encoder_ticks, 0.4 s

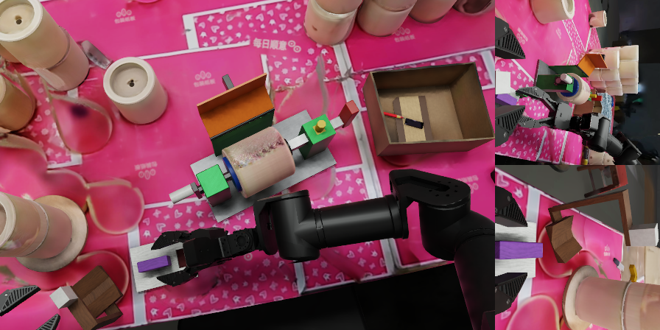R joints -46 -24 93 -99 -40 17 8, 275 217 74, 0 84 -54, 100 0 1, 60. L joints -47 103 -110 -90 76 -61 -60, 243 400 242, 43 -85 -31, -89 -45 1, 60. Camera 213 28 1021, 24 -6 -97, -25 -97 0
1519,1772,3109,924,1594,2240,2140,60,1512,3225,792,1029,2908,1359,1364,60

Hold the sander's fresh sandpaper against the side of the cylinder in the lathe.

1529,1792,3112,961,1604,2223,2145,60,1512,3225,792,1029,2908,1359,1364,60
